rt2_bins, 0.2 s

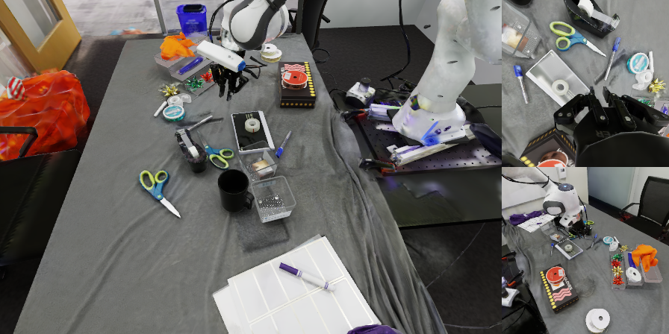R 620 -150 120, 22 8 -97, 78 -61 13, 27. Camera 607 599 679, -6 -61 -79, -100 10 0

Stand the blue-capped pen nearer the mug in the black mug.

0 148 120 116 148 125 109 175
